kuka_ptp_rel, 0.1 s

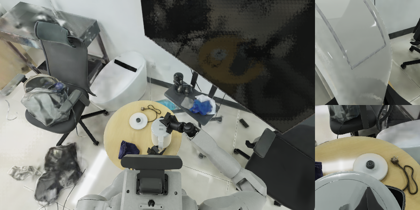R joints -19 -46 40 118 -40 -33 16, 515 -15 253, 44 80 -42, 88 -48 0, 0. L joints -17 30 -35 -124 11 17 2, 375 -30 143, 68 -68 -27, -71 -71 -1, 35. Camera 36 -26 1295, 50 3 -87, 4 -100 -2

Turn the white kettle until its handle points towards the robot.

R: PTP_REL {A1 -0.63, A2 -0.55, A3 0.00, A4 0.72, A5 -1.05, A6 -0.81, A7 -0.42}
L: PTP_REL {A1 -0.68, A2 1.06, A3 0.82, A4 -0.81, A5 0.50, A6 -0.43, A7 0.25}
L: GRIP(51.6)
